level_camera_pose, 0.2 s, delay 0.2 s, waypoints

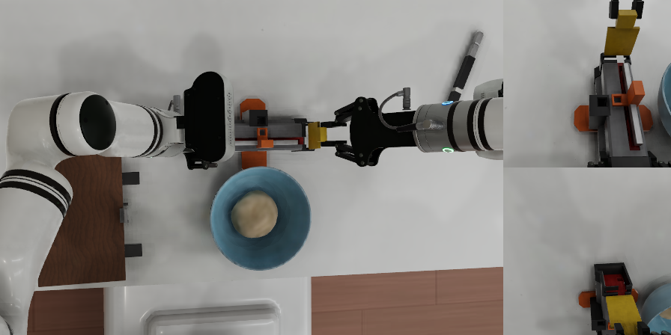R 276 722 40, -53 85 -1, 3 0 -100, 19. L 126 808 37, 54 84 1, 2 0 -100, 44. Camera 854, 22 98 -1, 98 -22 0
R569680260447585499503500400019 L531702259554584501502500400044

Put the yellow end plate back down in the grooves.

R569682260447585499503501400000 L532702259553585501502500400000
